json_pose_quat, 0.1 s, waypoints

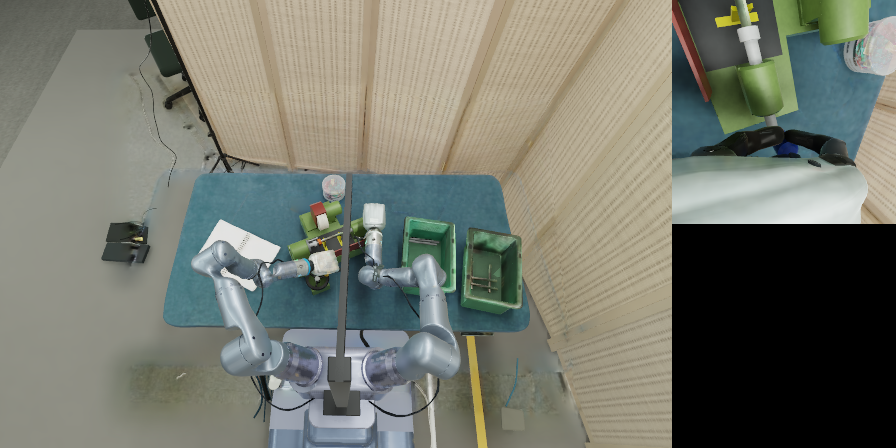R 560 -86 161, 34 8 -94, 91 21 34, 0, tips 2 108 95, -19 116 128, -26 79 87, -42 75 79, -59 69 78. L 360 71 95, 6 6 -100, 17 -98 -5, 37, tips 3 89 121, 21 123 145, 30 69 105, 44 68 91, 58 62 77. Camera -152 -7 1407, 48 3 -88, 3 -100 -2
{"right": {"position": [0.560, -0.086, 0.161], "rotation": [0.107, 0.613, 0.770, 0.139], "gripper": 0.000, "thumb": [0.002, 0.108, 0.095], "index": [-0.019, 0.116, 0.128], "middle": [-0.026, 0.079, 0.087], "ring": [-0.042, 0.075, 0.079], "little": [-0.059, 0.069, 0.078]}, "left": {"position": [0.360, 0.071, 0.095], "rotation": [0.028, -0.996, -0.083, -0.031], "gripper": 0.037, "thumb": [0.003, 0.089, 0.121], "index": [0.021, 0.123, 0.145], "middle": [0.030, 0.069, 0.105], "ring": [0.044, 0.068, 0.091], "little": [0.058, 0.062, 0.077]}}

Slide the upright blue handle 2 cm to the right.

{"right": {"position": [0.565, -0.097, 0.161], "rotation": [0.109, 0.615, 0.768, 0.137], "index": [-0.019, 0.115, 0.128]}, "left": {"position": [0.362, 0.070, 0.097], "rotation": [0.027, -0.996, -0.083, -0.033], "gripper": 0.046, "index": [0.021, 0.122, 0.145]}}
